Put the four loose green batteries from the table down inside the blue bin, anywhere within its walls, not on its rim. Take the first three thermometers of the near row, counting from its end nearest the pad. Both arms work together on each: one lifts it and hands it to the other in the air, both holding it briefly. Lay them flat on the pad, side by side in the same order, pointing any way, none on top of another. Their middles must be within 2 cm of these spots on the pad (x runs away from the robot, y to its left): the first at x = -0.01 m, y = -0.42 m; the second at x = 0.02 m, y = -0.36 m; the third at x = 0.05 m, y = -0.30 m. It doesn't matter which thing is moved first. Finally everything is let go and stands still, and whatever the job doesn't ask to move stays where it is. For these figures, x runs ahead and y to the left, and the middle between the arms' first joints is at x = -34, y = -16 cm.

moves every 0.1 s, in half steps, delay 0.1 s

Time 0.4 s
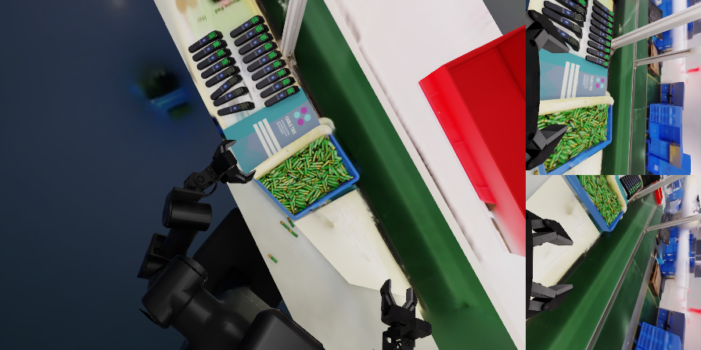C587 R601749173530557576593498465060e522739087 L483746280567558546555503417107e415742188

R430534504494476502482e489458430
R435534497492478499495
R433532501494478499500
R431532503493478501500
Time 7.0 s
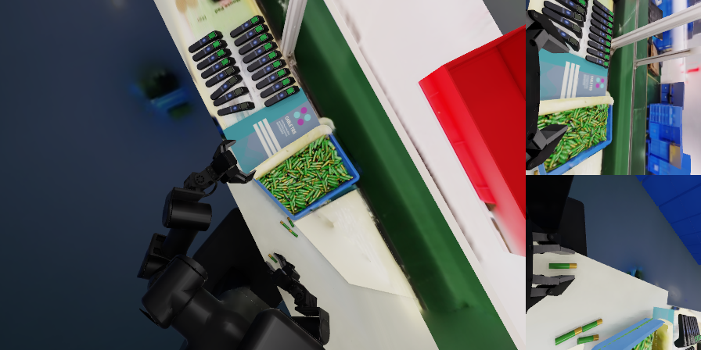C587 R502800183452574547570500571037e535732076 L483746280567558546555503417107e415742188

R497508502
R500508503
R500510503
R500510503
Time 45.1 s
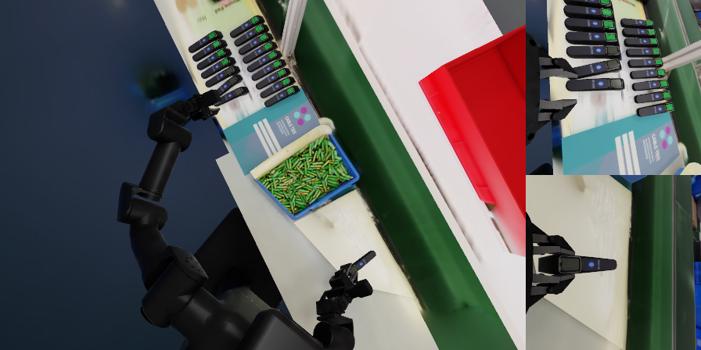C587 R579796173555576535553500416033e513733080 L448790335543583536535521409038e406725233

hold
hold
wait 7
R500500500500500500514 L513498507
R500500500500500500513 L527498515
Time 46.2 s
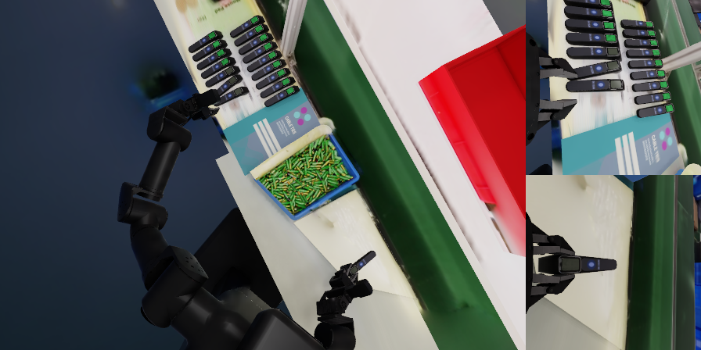C587 R579796172555576535554500416033e516733078 L448789335543583536536521409038e407725234

R500500500500500500511 L544496524
Re530496487 L553496530
Re536496485 L560492532
L560492532
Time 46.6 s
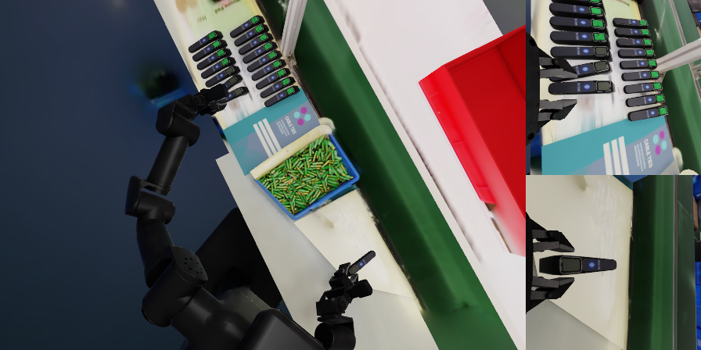C587 R579796172555576535554500416044e518733077 L456789340543583536536521409038e413725239

R500480503 L560492532
R500460503 L560492535
R503442500e523492484 L556498530
R503438498e526492485 L552504528
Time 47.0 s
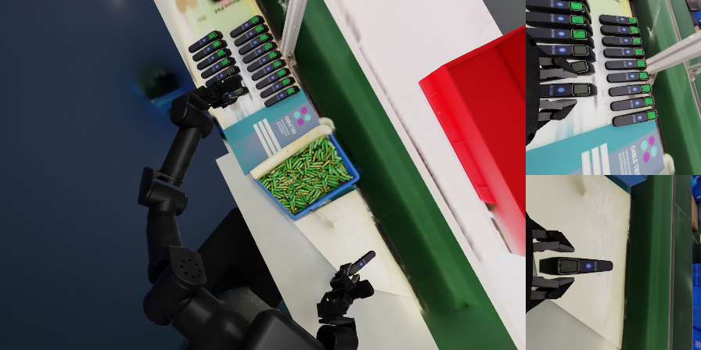C587 R579791173554576535554500416044e520732077 L467788346543583536536521409038e423724245

R503446498 L537514519
R503454498 L524518512
R500474497 L511520504
R502490499 L504518499
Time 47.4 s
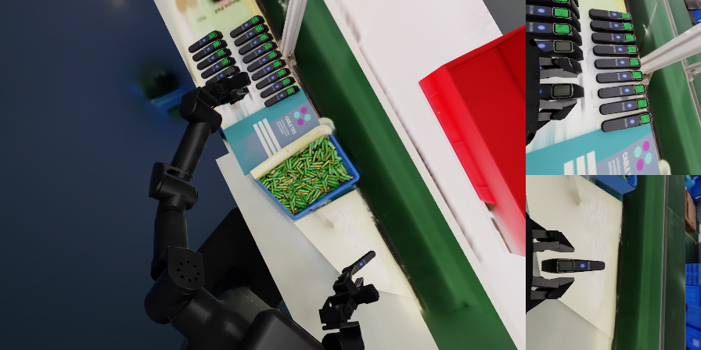C587 R579782173555576535554500416044e522732075 L474791350543583536536521409038e431722249

Re523494490 L499516498
Re524494489 L498518497
L488518491
L482516486
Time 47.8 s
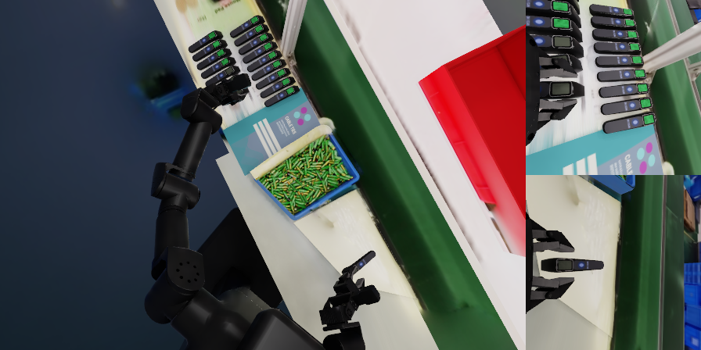C587 R579781173555576535554500416044e523731075 L474794349543583536536521409038e432722249

L475514484
L471510485
L470508480
L470510478
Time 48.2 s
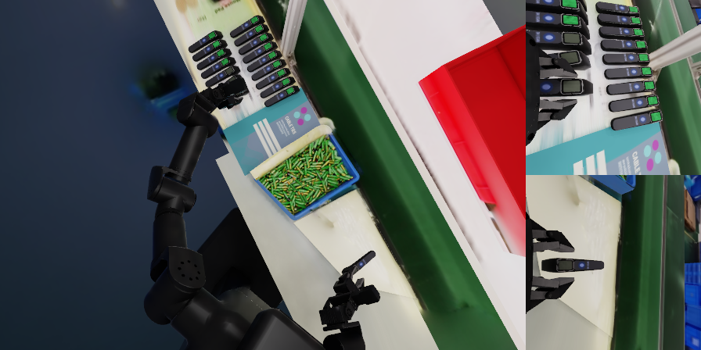C587 R579781173555576535554500416044e524731074 L470796347543582536536521409038e428724247

L469512476
Re512496496 L467512477
Re514496495 L467512480
L465512481
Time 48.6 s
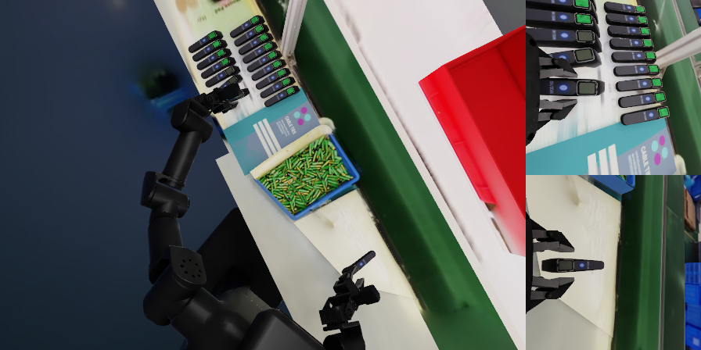C587 R579781172555576535554500416044e525731074 L465798343543582536536521409038e423726243

L466510486
L467510487
L475506491
L485504494
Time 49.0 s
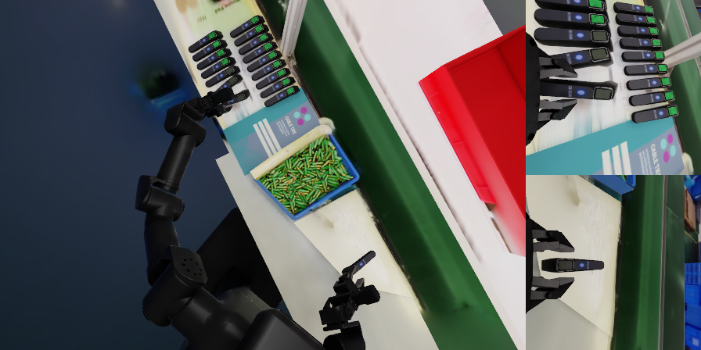C587 R579781173555576535554500416044e526731073 L459800340543583536536521409038e419727240

L493500498500500503462
L497498500500500500462
L496502498498500501473
L498502497498500501480
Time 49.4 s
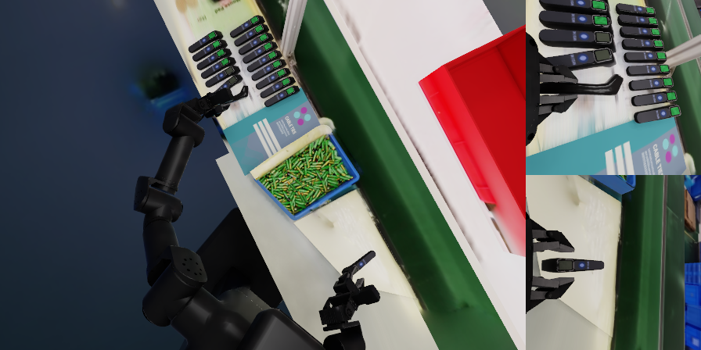C587 R579781173555576535554500416044e526730073 L458800340543583536536521409020e418727240

L499502498498500501480
L499502498500500500480
L499474496
L499450493
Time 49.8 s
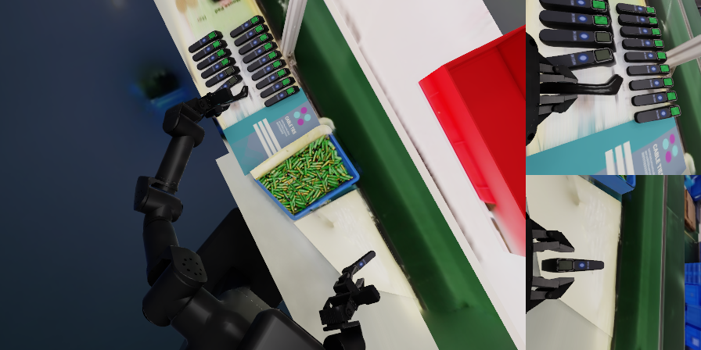C587 R579781172555576535554500416044e526730073 L458800339543583536536521409020e417727240

L502454499
L502462499
L502464496
L502460499
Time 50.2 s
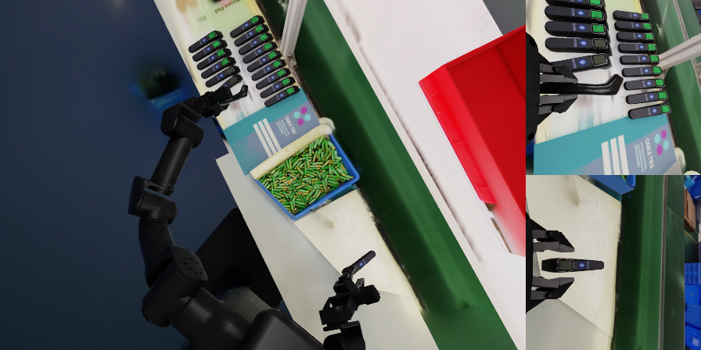C587 R579781172555576535554500416044e526730073 L458792338542583536536521409020e414726238

L502468499
L502474499
L502478499
L500480500
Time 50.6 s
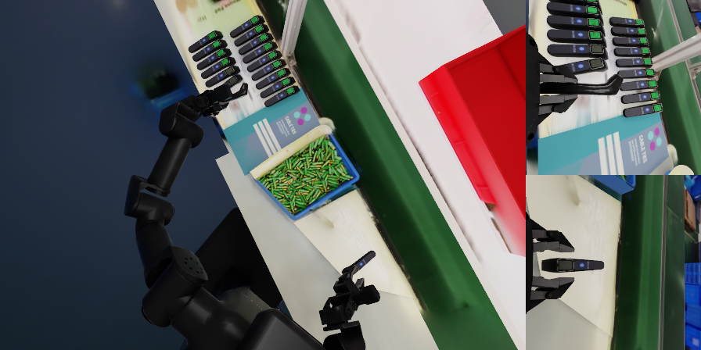C587 R579781172555576535554500416044e526730073 L458786337542583536536521409020e411726237

L501484502
L501484502
L501486502
L501484502
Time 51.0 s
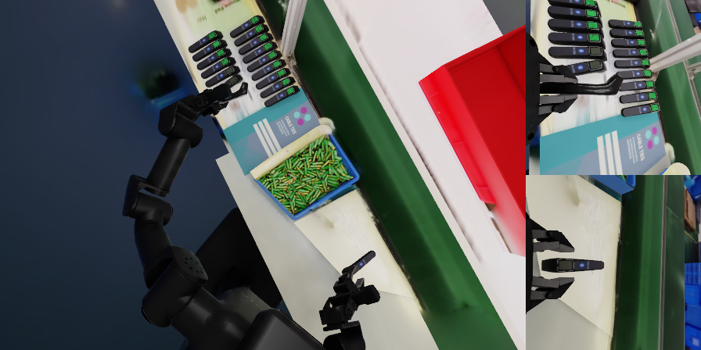C587 R579781172555576535554500416044e526730073 L458783337542583536536521409020e410725237

L500488500
L501492502
L501496502
L501496502
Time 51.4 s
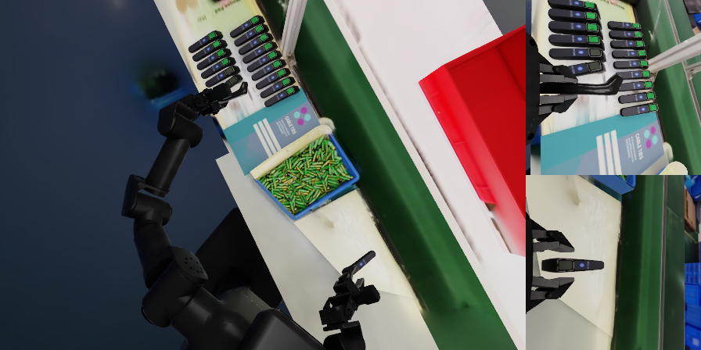C587 R579781172555576535554500416044e526730073 L458782337543583536536521409020e410725237

L501496502
L501496502
L501496502
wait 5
R491498512499494493512 L509496488498506501490
R483494523499488486512 L516494478497512502490
R467492539500478480508 L524494466494518502490
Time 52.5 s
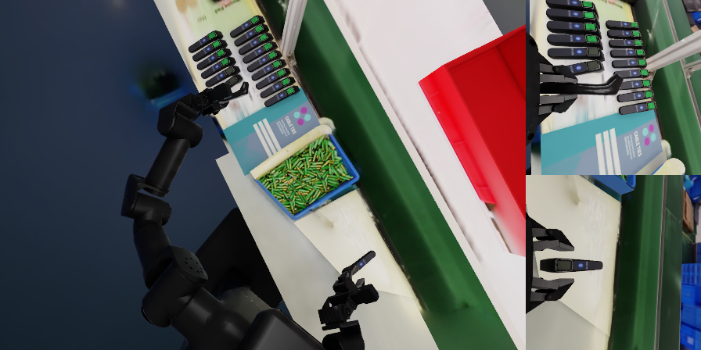C587 R579780174557574536556497417051e527730073 L459781336543583534534520408020e409724237

R461490545499474476500 L528494458494522502490
R456492547498472474500 L533490457494524502490
R455492550498472474500 L533492454494524502490
R456492551498472474500 L531490456494524502490
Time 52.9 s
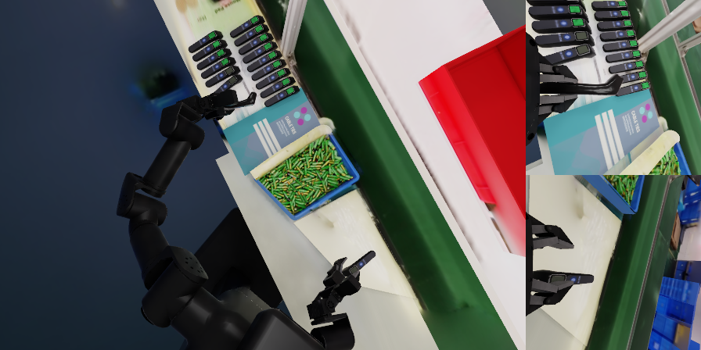C587 R572778182563563545567484428055e532731074 L465778328547585524520516403020e407723237

R458490553498472474500 L531492456494524502490
R458490550498472474500 L531490456494524502490
R458490550498472474500 L533492454494524502490
R460490549498472471500e521514527 L531492456494524502490
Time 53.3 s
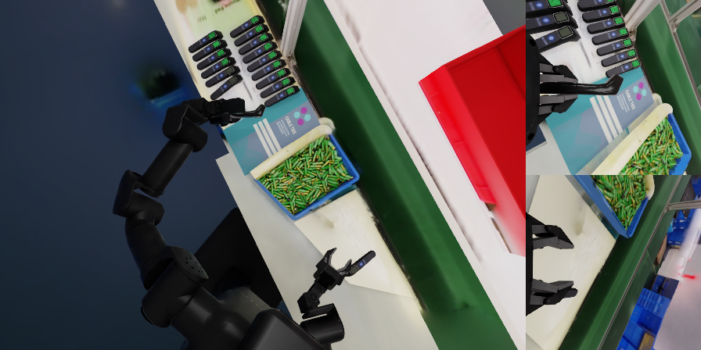C587 R565776192565551556575468442055e539733078 L472776319549586512503512401020e405721238

R460488549498470471500e520514530 L533490454494524502490
R457492549498472474500 L534488459494524502490
R460490549498472474500 L535488457494524502490
R460490549496472472500 L534488459496524501490
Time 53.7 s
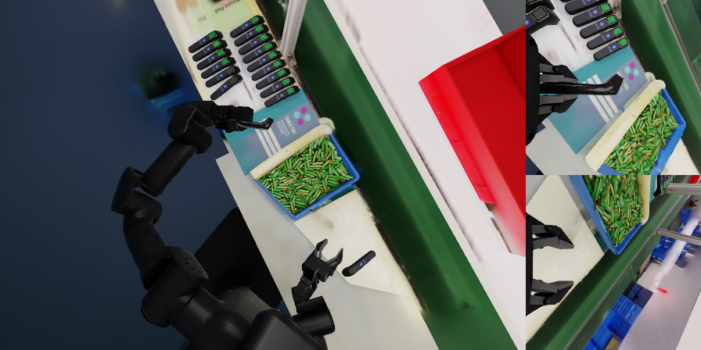C587 R557774201562539568577452457055e544736084 L478774310549587499486507401020e405720239

R460488549498472471500 L534488456496524501490
R460490549498472471500 L533488457494524502490
R461490548496474472500 L534488456493524501490
R461490551496474472500 L534486459494524499490
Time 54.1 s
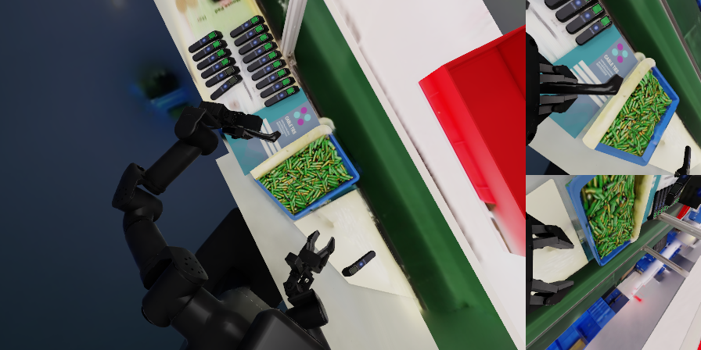C587 R549772211555528578571435473055e550738092 L485771301547587487470502405020e406719241

R459486552499472473500 L534488459496524501490
R458486550499472473500 L535490457494524502490
R460488549498474471500 L535490457494524502490
R461488551498474471500 L535490457496524501490
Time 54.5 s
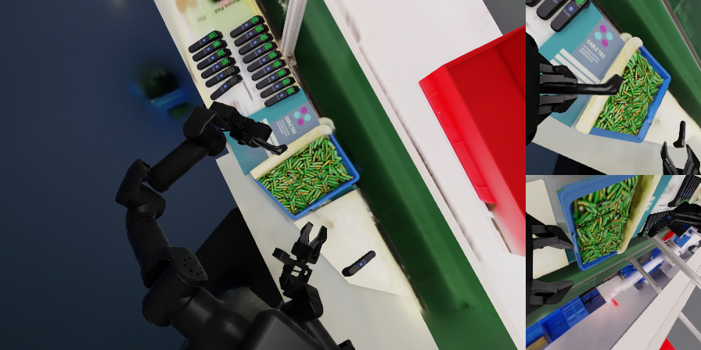C587 R542770220544520587561422487055e556739102 L491769293543587475454497411020e409718244

R459486552498472471500 L536492455494524499490
R461486551498472471500e522498551 L537494453493524501490
R460486549499472473500e520496552 L537496453493524501490
R461490548499474473500 L537498456494524499490e523490520
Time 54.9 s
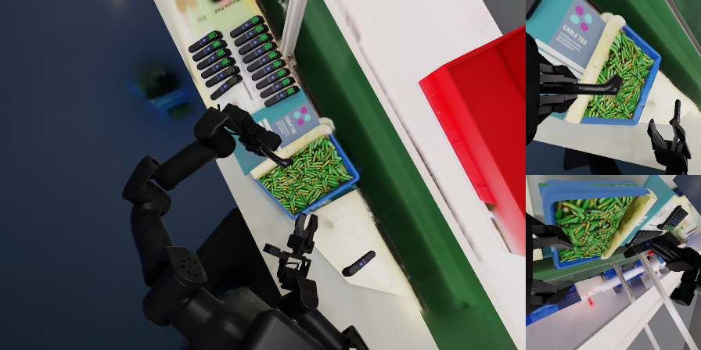C587 R534767230530514594545411499055e562738112 L498767283537586465440493420020e413718246

R464490551498474471500 L535500457494524502490e522488521
R477492533499484483500 L518500478498514501490
R482492529501486484500 L520498480497512500490
R477498533499484483500 L520502474496514501490
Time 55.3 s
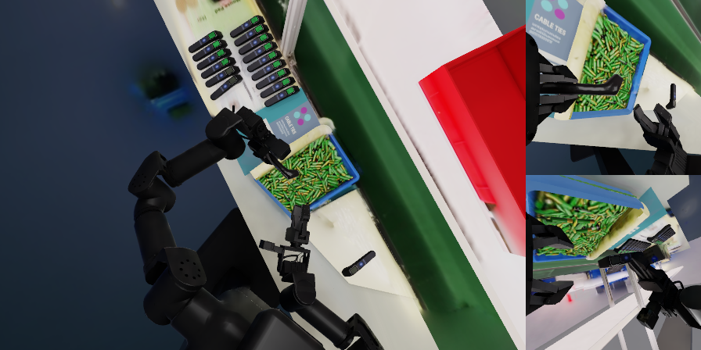C587 R528766237518511598530405506055e566737122 L503767276532585457430490429020e417717249

R477494536499484483500 L522502470496514501490e517490515
R486494521500490490500 L515502483497508500490e505482516
R488496517501492492500 L508502491501508502490
R488500517498492491500 L510500490500508500490
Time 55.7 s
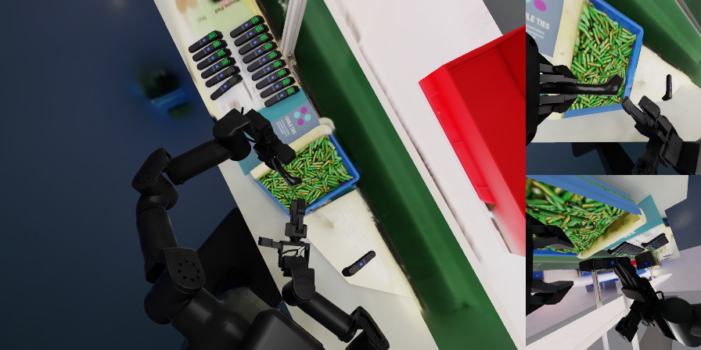C587 R525766242510510599520402508055e568735128 L506767272528583452425488435020e420716251

R486498518498492491500 L511502484498508501490
R489496516499492493500 L510502487498506501490
R490498513501494494500 L509502488497506500490e503486513
R491498512501494494500 L508502491e501482514
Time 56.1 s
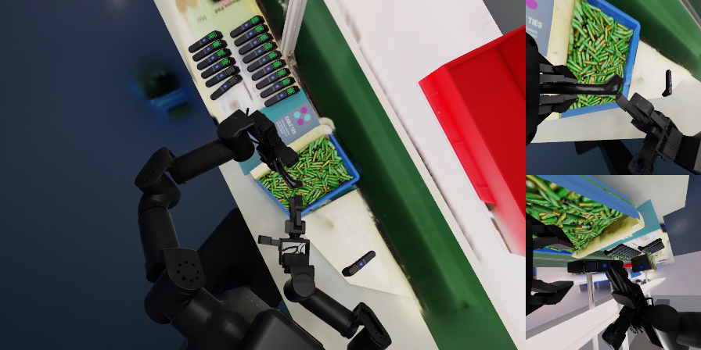C587 R523766245505511599514401510055e570733132 L508766269525583450422487439020e421716252

R490498510499494496500 L503502498501504502490
R491498512499494496500 L505502494
R492498509 L505502494500504500490
R495498506 L504502495
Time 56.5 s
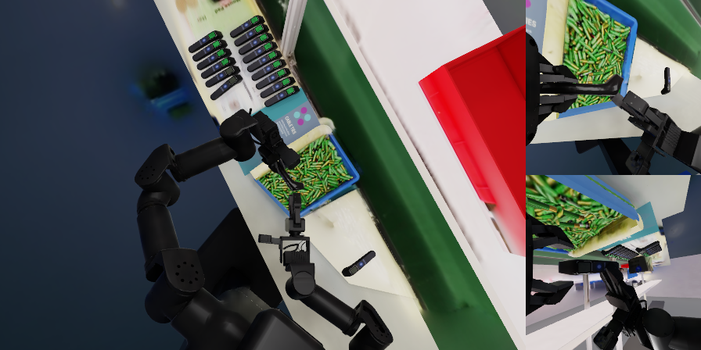C587 R522766247502511599510401511055e571732134 L509766268524583450421487441020e422714253

R495498504 L502502496e501492507
R496498501 L500504497e499492506
R496498501
R496500501
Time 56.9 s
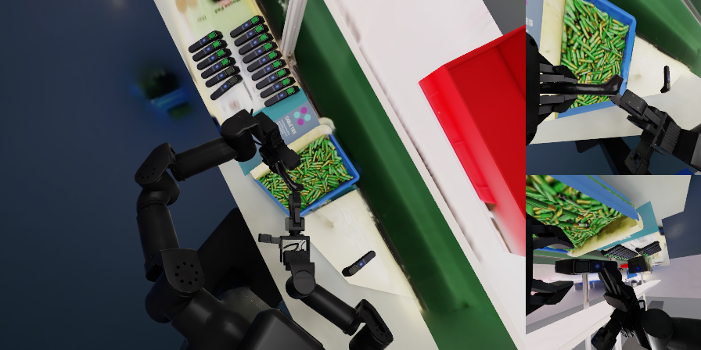C587 R522766248502511599510401511055e571732134 L509766268523583449420487442020e422713254

hold
hold
hold
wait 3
R499500508
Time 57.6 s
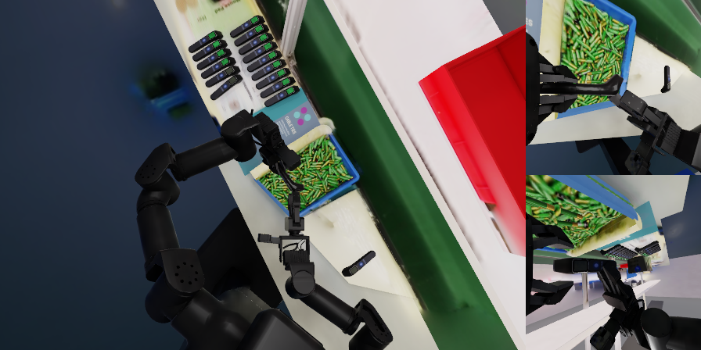C587 R521766248502511599510401511055e570732134 L509767267523583449420487442020e422713254

R497500515
R496500524
R500498526
R500496523
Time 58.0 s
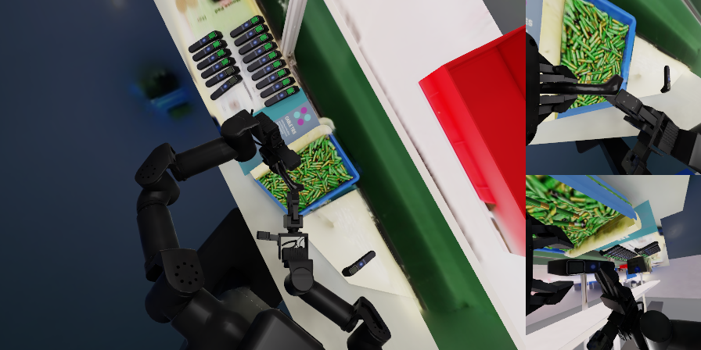C587 R520767250501511599510401511055e569732136 L509767268523583449420487442020e422713254

R501496514
R500498513
R500498513
R501496514
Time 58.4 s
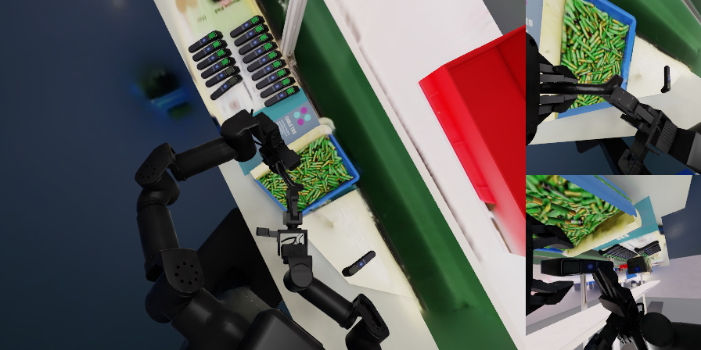C587 R520767253502511599510401511055e568733138 L509767268523583449420487442020e422713254

R501496514
R501498514
R500498513
R502498509502500499460
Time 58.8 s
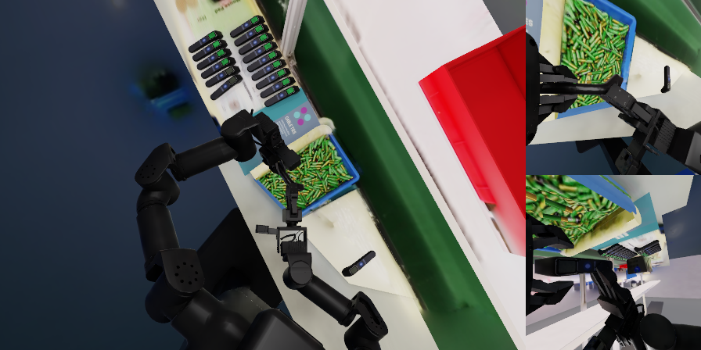C587 R519767255502511599510401511055e567733140 L509767268523583449420487442020e422713254

R504496505502500499460
R502496503502500499460
R501498502500500500468
R501498502500500500468
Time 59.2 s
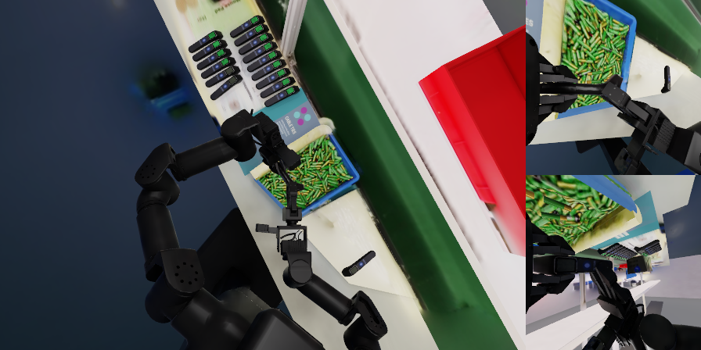C587 R520767256502511599509401511033e567733141 L509767268523583449420487442020e422713254

R501498502500500500468
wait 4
L500500500500500500520
L500500500500500500520
L500500500500500500517
L500500500500500500505
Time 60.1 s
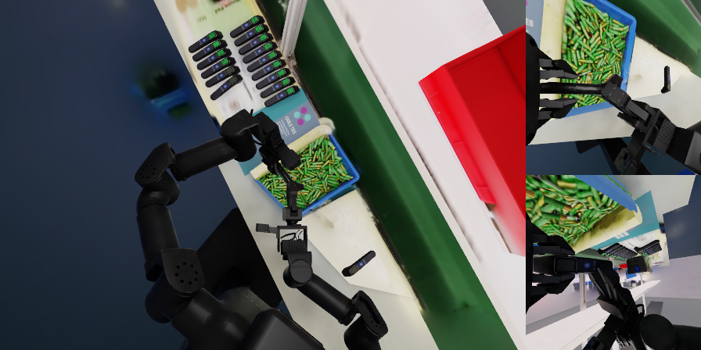C587 R520766256501511599509401511033e567732141 L509767268524583449420487441036e422713254

hold
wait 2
R513500487 L493492511
R524500476 L488486520
R540502464501508504490 L478480540
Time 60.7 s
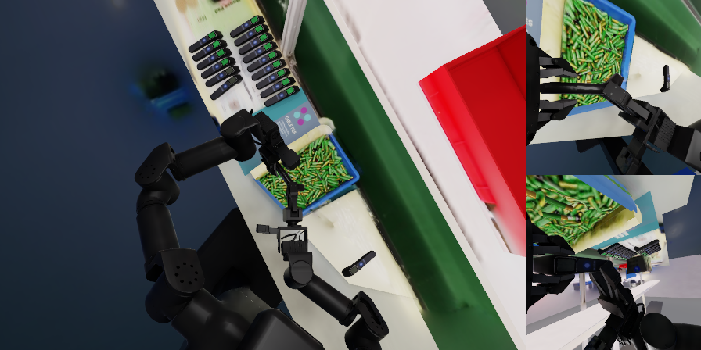C587 R521766255501511599509401511033e568732139 L509766268523583449420487442038e421712254

R543502457501512512490 L474478548
R539508452502520522490 L468488553503486500500e477468510
R539510452501524527490 L468498553506476501500e464468505
R534512453500526530490 L459512555510472503500
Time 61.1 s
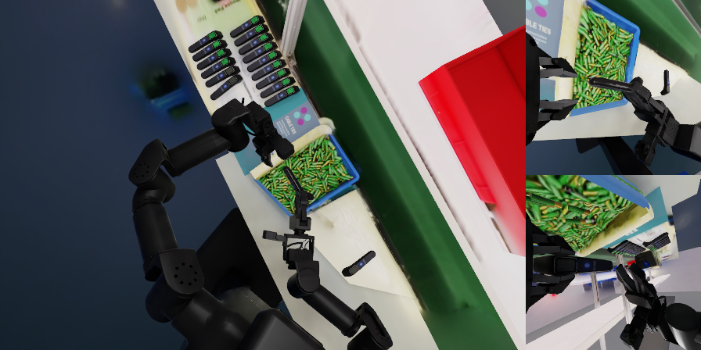C587 R529766247511510599521402507033e569734130 L504763277527583451423488438038e419709256

R537512453502528529490 L463516547507472499500
R534512453502528529490 L459518545506472501500
R536512452500526530490 L460518546507474502500
R536510452500526530490 L460518546507474502500
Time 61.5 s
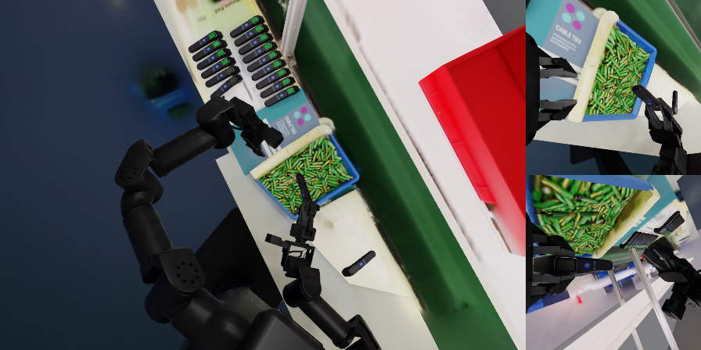C587 R536768238527512596541409500033e564738119 L497766287535585461436492423038e412705255

R536510452502526529490 L463518547506472501500
R534510453502526529490 L460518549506472501500
R536512452502528529490e456510443 L458518547506472501500
R534510453502528529490e452508444 L458520547507472502500
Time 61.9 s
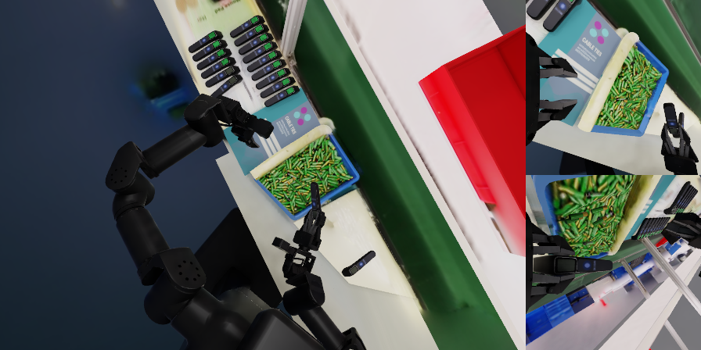C587 R544769230541517590558419489033e558740109 L490769296542586472452496413038e407703253

R532512450500526530490 L458520547507472502500
R532508453500526530490 L460518546506472501500
R534508453502528529490 L458518547506472501500
R534508453502528529490 L458518547506472501500
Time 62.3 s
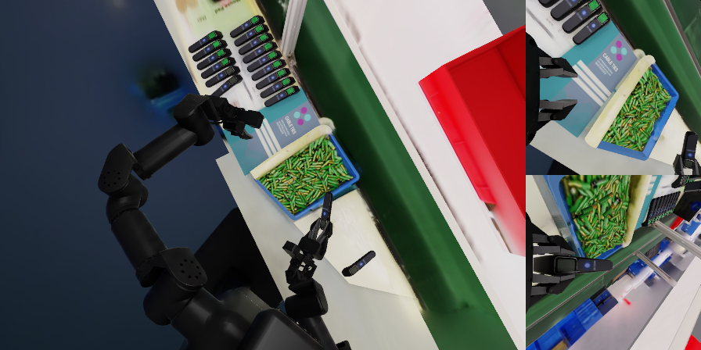C587 R551770221552526581570433476033e550740099 L484772305546587485469500405038e403701252

R533508454503526530490 L458518547508472501500
R534506453502528529490 L458518547508472501500e490510487
R536508452502528529490 L459520545506474501500e493514488
R535510450502528529490 L463522544504472499500
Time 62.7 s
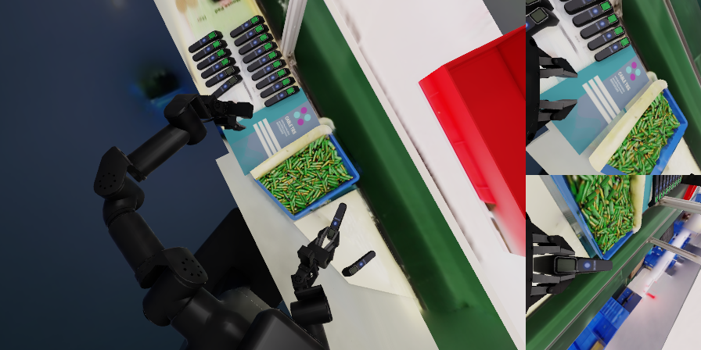C587 R558772212560537571577449461033e542740092 L476775315548588499488505401038e401701250

R538510448502528529490 L461520545506472501500
R538512448502528529490 L461518545506472501500
R538514448504528528490e439492474 L461518545506472501500
R534518453504528528490e438494485 L461518545506472501500
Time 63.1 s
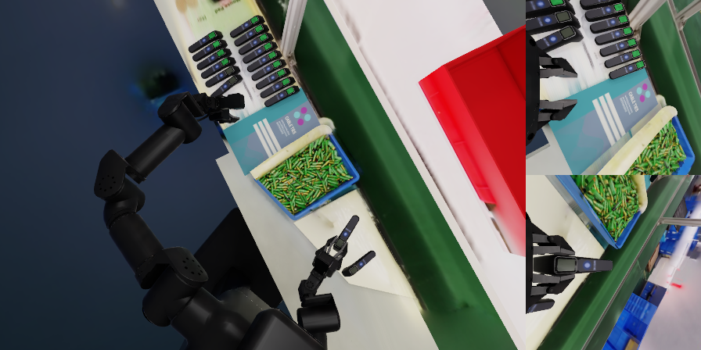C587 R565774202564549560577466446033e533739087 L469779324547587512507510401038e400703248

R528524458502528529490 L464518545506472498500
R524526466502528529490 L464520545506472498500
R521528468502526529490 L463522544506474501500
R519534473502526529490 L463520544506474501500
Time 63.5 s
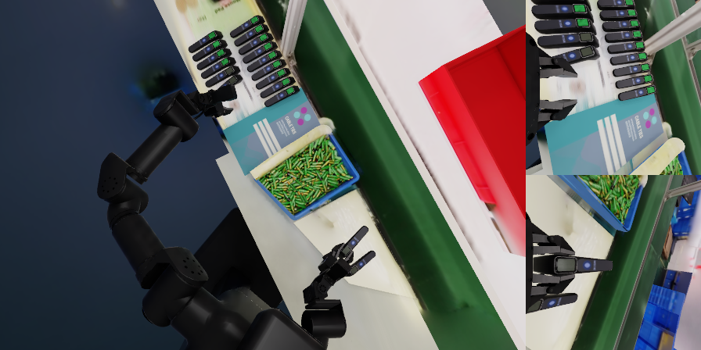C587 R570778195563561549570483431033e522738086 L462782333544586525526514405038e402706248

R516538475502528529490e480506520 L466518547507472499500
R512544480501526527490e493508518 L467518543506472498500e522528496
R518540484500520520490 L473516536504476499500
R513530490501516514490 L479514529503482498500
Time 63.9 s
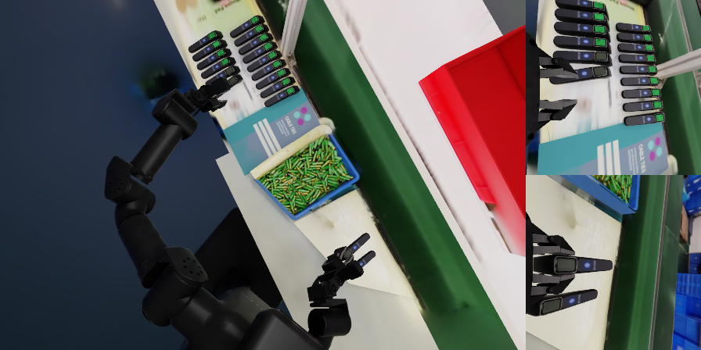C587 R573786191557572539559497419033e517739089 L455786342539585536543518412038e405710247

R505528494501510507490 L484508522504486499500
R503524498e536500487 L488506520503490500500
R499524498e550500479 L489506516502492499500
R503520498 L490506513502492499500
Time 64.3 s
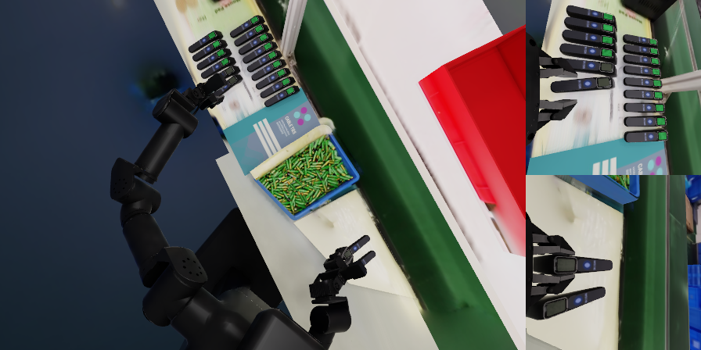C587 R574791189556575536554501416033e518740090 L452788346536584541551520416038e407713247

R497516500 L492506509501494502500
R498512501 L495504509501494502500
R498512501e535498490 L493504511502494499500
R500512500e541498488 L493504508502494499500
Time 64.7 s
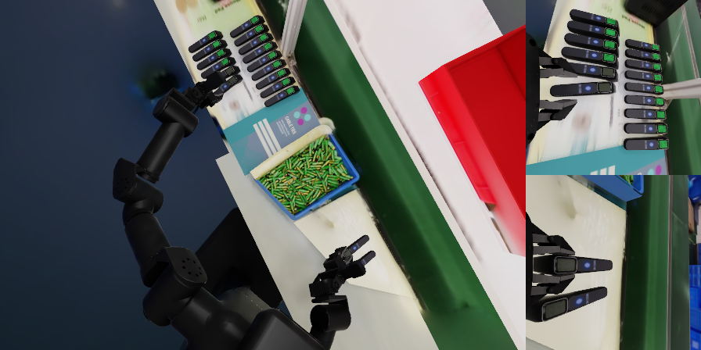C587 R574794189556575536554500416033e521739089 L451789348534583543554521418038e409713248

R502514499 L492502509
R497510500 L495502506
R497504500 L497502502
R497504500e513498497
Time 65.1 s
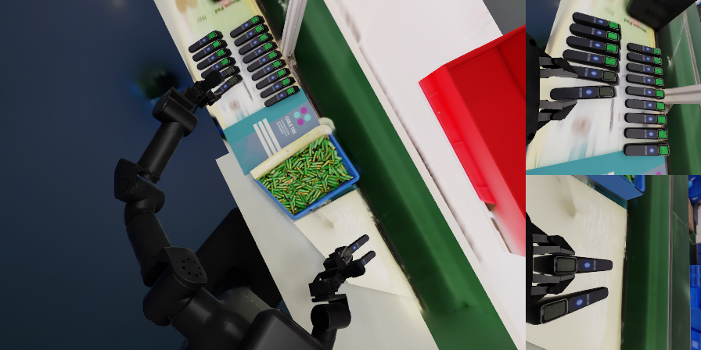C587 R575796189556574536554500416033e526739088 L450789349533583545556521420038e409714248

R497504500e513498497
R497504500
R497504500
R497504500
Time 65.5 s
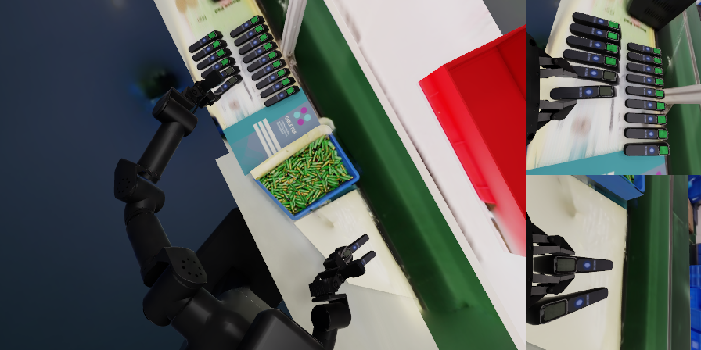C587 R575796189556574536554500416033e527739087 L450789349533583545556521420038e410714248

R497504500
hold
R497502500498498501514 L506504505
R497502500498498501513 L515508509500498500500
R499502498500500500511 L521518511
L521524511
Re521498494 L513528507
